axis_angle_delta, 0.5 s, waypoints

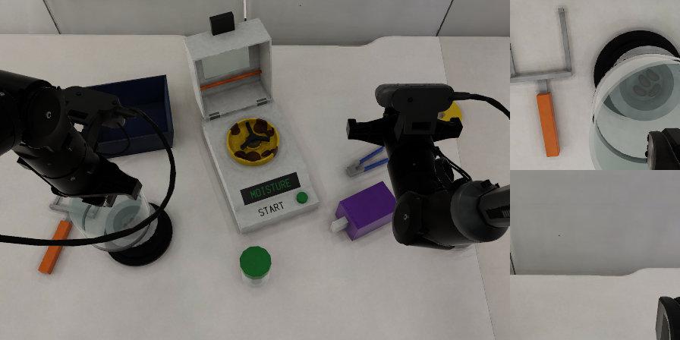R 422 -180 181, 97 2 -23, 2 -100 1, 0. L 269 209 166, 10 -5 -99, -29 -96 2, 18. Camera 3 7 713, 49 1 -87, 1 -100 0

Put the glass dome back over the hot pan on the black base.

right position: 0.0 0.0 0.0
left position: 1.1 -1.1 -1.0; rotation: 0.03 -0.57 -0.82 2.4; gripper: 1.2
